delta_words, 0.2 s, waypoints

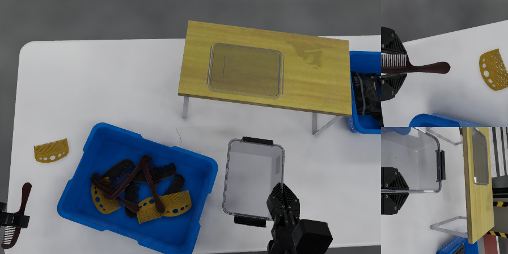R 229 741 111, 8 57 81, 99 5 -13, 4. L -362 791 50, 0 100 0, 100 0 -10, 32. Camera 869, 4 94 33, 100 -4 0

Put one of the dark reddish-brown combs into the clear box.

R down 1 tipaway 0 close 4 L right 2 up 1 away 1 tipaway 0 close 13
